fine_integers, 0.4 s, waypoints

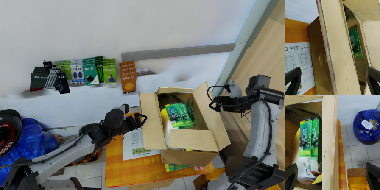R 349 -380 327, 53 23 -82, 11 -97 -20, 98. L 307 21 238, 61 -65 -45, -11 -64 76, 98. Camera -91 -9 873, 68 2 -74, 3 -100 1
34898,-37988,32664,-27936,-699,-8261,9820,30716,2068,23829,21298,2194,7919,9820

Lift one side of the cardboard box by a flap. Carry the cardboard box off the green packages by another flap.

36890,-35978,28319,-27990,-500,-7804,9820,34061,-2584,22818,21277,2261,7922,9820
